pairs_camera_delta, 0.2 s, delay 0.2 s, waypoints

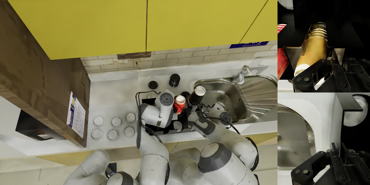R 435 165 1198, -3 10 99, -100 8 -4, 15. L 133 98 1149, -1 19 98, -100 9 -2, 15. Camera 1250, -2 -49 -87

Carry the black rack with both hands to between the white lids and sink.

R: position x=+2 y=-4 z=-8 rotation rx=+0.1 ry=+0.4 rz=-0.4 grip=+42 | L: position x=-5 y=-7 z=+2 rotation rx=+2.0 ry=-0.5 rz=-0.1 grip=+10
